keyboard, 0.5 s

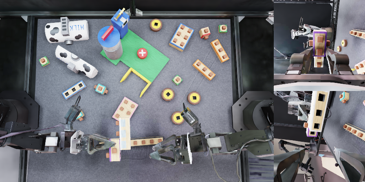R 52 649 -106, -96 26 -13, 23 95 20, 54. L -74 654 -83, 100 4 0, -4 100 -1, 31. Camera 844, 0 99 12, 100 0 0

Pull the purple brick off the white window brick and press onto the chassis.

R> a24 f3 w18 k10 e8 j12 L> x31
